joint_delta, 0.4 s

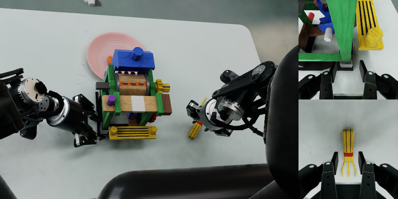R joints 105 -11 -57 100 31 -23 -22, 319 -230 55, 20 -18 -96, 65 76 -1, 38. L joints -56 22 7 -61 -50 -8 38, 329 60 26, -3 -71 -70, -100 3 0, 49. Camera 3 203 857, 42 -30 -85, -15 -95 27

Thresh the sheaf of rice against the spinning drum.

R500500500500500500500501 L487496519505489494495501
